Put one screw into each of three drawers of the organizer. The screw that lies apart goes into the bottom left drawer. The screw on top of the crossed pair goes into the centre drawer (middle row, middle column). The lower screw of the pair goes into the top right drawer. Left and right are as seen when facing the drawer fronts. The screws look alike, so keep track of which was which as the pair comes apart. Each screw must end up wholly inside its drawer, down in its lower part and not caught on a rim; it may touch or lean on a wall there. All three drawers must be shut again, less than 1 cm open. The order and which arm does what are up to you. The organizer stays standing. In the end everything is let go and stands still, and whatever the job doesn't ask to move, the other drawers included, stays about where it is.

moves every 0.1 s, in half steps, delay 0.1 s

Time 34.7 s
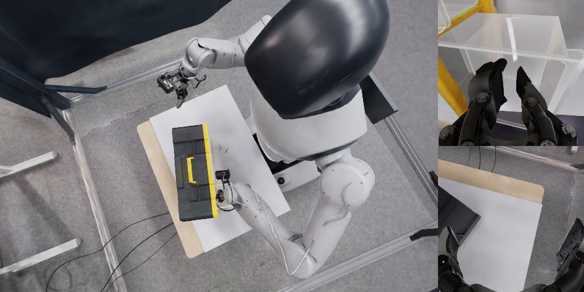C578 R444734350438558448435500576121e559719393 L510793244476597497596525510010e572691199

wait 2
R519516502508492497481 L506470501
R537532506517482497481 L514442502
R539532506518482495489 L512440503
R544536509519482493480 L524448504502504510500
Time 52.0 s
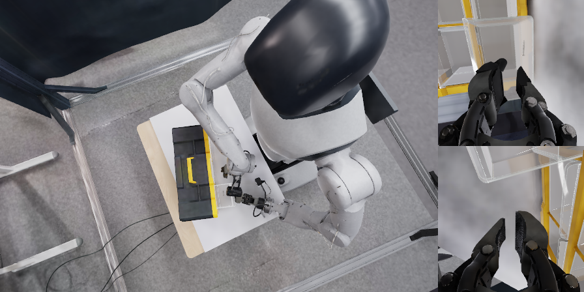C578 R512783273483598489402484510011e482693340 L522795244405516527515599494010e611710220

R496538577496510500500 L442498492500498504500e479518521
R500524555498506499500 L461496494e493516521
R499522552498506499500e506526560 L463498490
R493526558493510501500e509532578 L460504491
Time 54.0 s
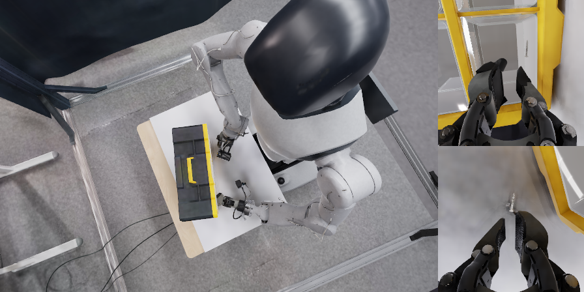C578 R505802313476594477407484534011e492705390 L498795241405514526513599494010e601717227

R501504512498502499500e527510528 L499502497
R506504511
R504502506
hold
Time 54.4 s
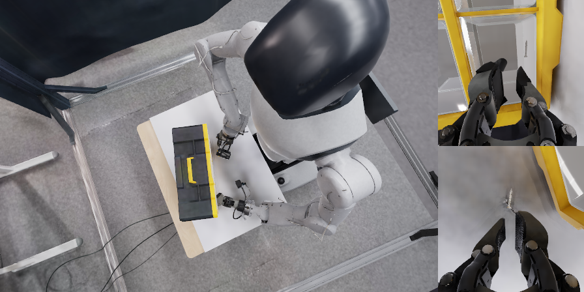C578 R505802314476594477407485535011e495706393 L498795241405514526513599494010e601716227

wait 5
R497514497 L522486514501500503500
R495530491 L544472529500502504500
R495532491 L552474536500506504500
R498520495 L528462539502508510506
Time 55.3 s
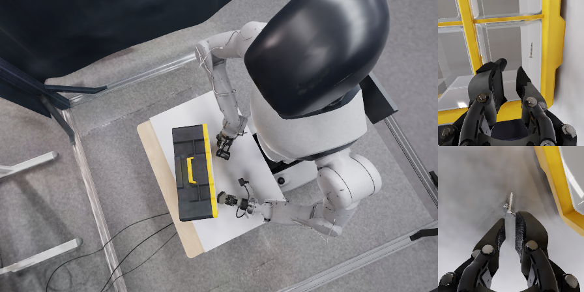C578 R504806314476594477407485535011e496707393 L503791244404512527511599494010e606715226

R499510497 L508448545502508514506
R498506499e517510506 L501442551502510516500
R500504500e518510508 L503462537502508510500
R503506503 L503462532500506509500
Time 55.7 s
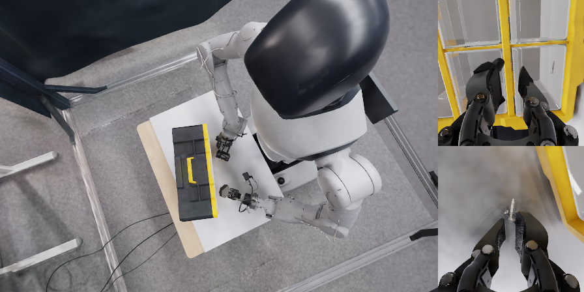C578 R504807313476594476407485534011e498709392 L504782252405503532501600495016e611713226

R500508504 L503450543501508513500
R497508501 L503444547502510516500
R498506499 L503462532501508512500
L504470526500506509507
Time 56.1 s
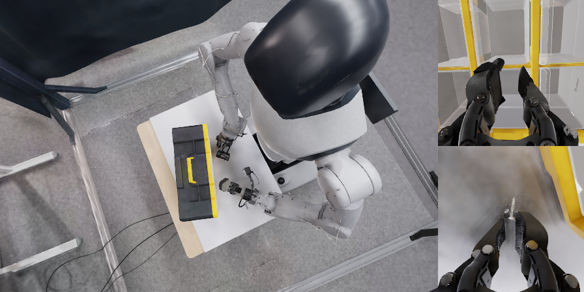C578 R504808313476594477407485535011e499709393 L504772259407494537492600495016e613713226

L503468528500506509507
Re515506507 L502470525501506507505
Re515508507 L502476521501504507500
L503482517500504504500
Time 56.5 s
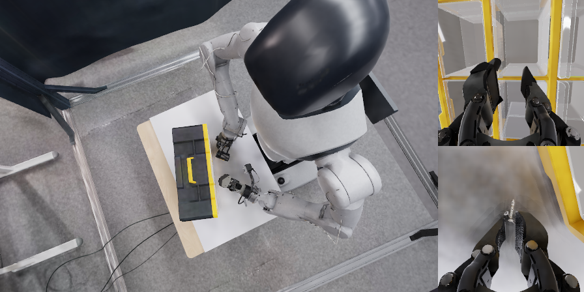C578 R504809313476594476407485535011e500710393 L503766264409489540486599496023e613713226

L504486515500502504500
L503488512e508502510
L503490512501502503500
L503488512
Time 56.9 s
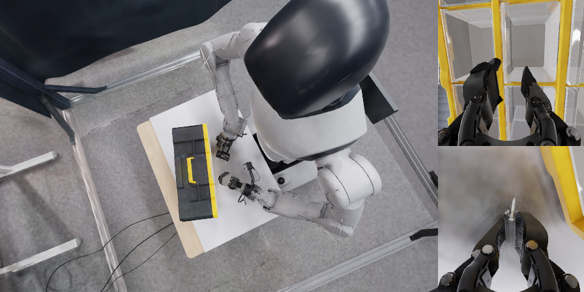C578 R504809313476594477407485535011e501710393 L503764266410486541483598496023e614713227

L503488512501504503500
Re513506506 L503490512
Re513506506 L503494508
L502496505
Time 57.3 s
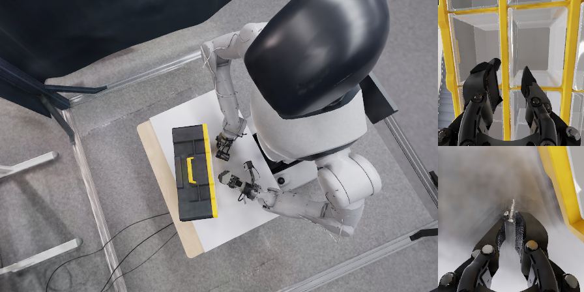C578 R504809313476594476407485535011e502711394 L503761267411485542482598496023e615713227

L503500503
L505500504
L505500504
L505500504
L503502503
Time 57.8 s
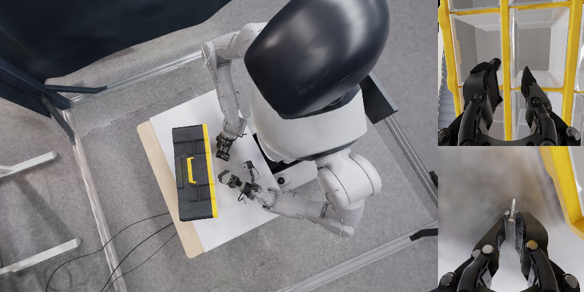C578 R504809313476594477407485535011e502711394 L503761268411485542482598496023e615713227

hold
hold
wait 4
R500500500500500500489
R500500500500500500489
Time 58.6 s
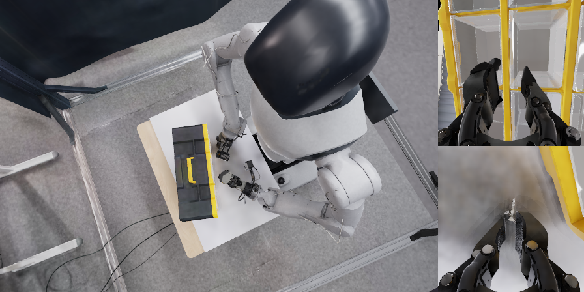C578 R504809313476594477407485535008e502711394 L504761268411485543482598497023e615713227

hold
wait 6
R500480500 L477498498
R500462500 L453500497499498502500
R501440498504492500496 L452496494
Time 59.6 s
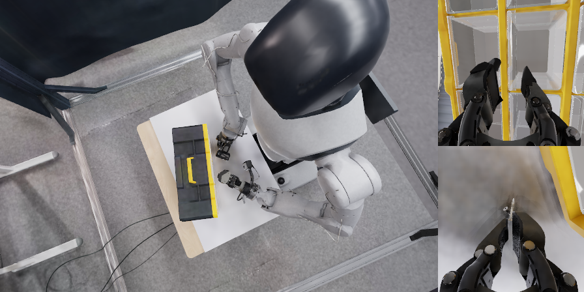C578 R504807314476594477407485535004e501710395 L501762268411485543482598497023e613713227

R503428503509486500496 L468496494
R501434498506486501496 L478498495
R501436498506486501496 L488498497500500500477
R504430502509484500496e478480501 L495498498500500500477
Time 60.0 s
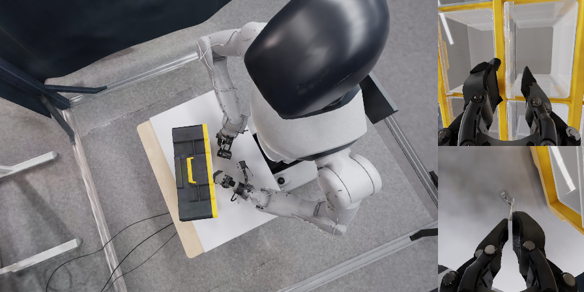C578 R505794315478596482405483526004e497706396 L495761267411484542481598496017e609715228

R502428496506484501496 L495498496500498500489
R497428492506486501496 L495500496500498500491
R496426489509484500496 L495500496500498500491
R496428485508484501496 L495500496500498500491
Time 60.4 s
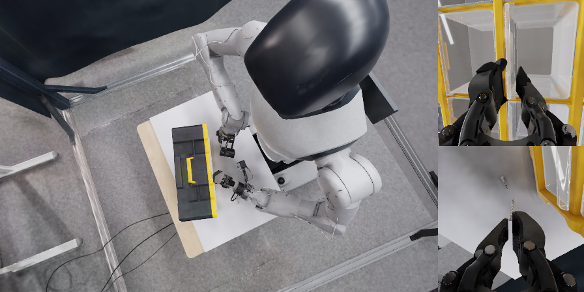C578 R506781316481597488402483514004e491702394 L495761268411484542481598496010e609715228

R495426478506484501496e453470459 L497500497
R495424476507484499496e419432433 L497500497
R490426474507484503496
R483426475506480505496 L505500498
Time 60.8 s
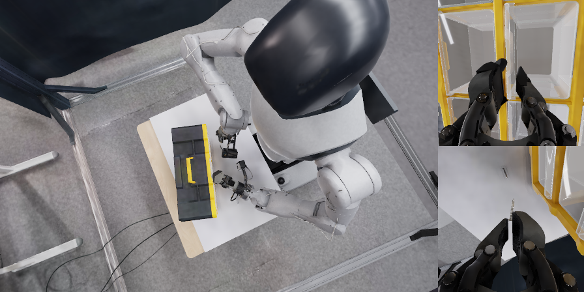C578 R506767314484599494401484503004e481693386 L495761268411484542481598496010e609715228

R486424474507480503496 L513500499
R487426476507482503496e451400428 L520500500
R489456482502488505496e469428451 L540500503
R490484489499496506496 L557500506
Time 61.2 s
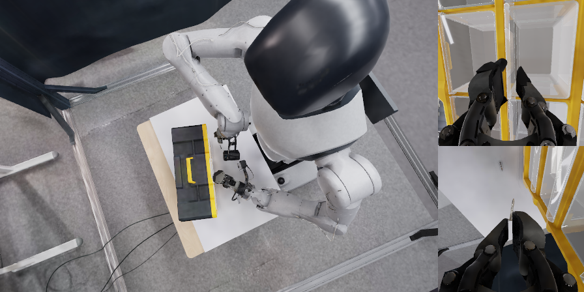C578 R504753310484599498402484491004e470677373 L497761268411484542481598496010e611714228

L563500506
L557500506
Re490462482 L548500506
Re488454477 L530500502
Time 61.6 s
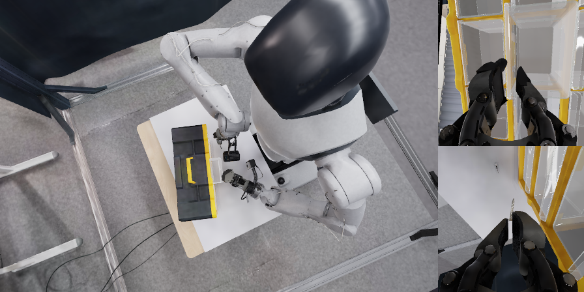C578 R504752310484599498402484490004e469673370 L508761269411484542481598496010e617712228

R492496499 L525500503
L527500503
Re493462481 L527500503
Re493454477 L523500504
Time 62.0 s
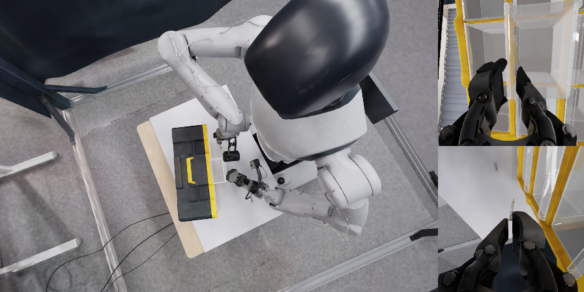C578 R504752310483599498402483490004e468668368 L512761269411484542481598496010e621711229

R494498499 L520500505e520498520
L518500504e520498520
L518500504e519498526
Re497462481 L520500505e520498529
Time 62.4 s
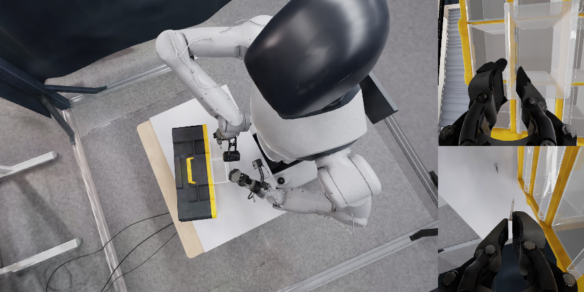C578 R504752309483598498402482489004e467664366 L515761270411484542481598496010e625711235

Re497462481 L516500503e516498523
R494498499 L510500502e507496503
L505500502e501496492
L505500502e500496489
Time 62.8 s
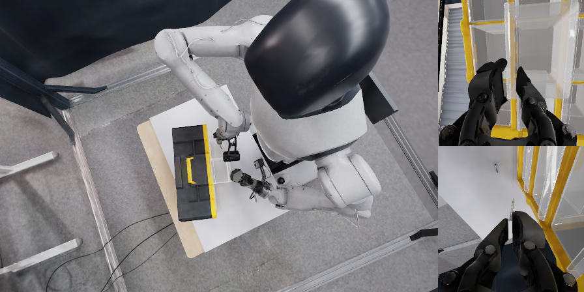C578 R504752309482598498402482489004e467660364 L516761270411484542481598496010e628711241

L505500502e500496489
L505500502e500496489
Le499498488
Le499498488
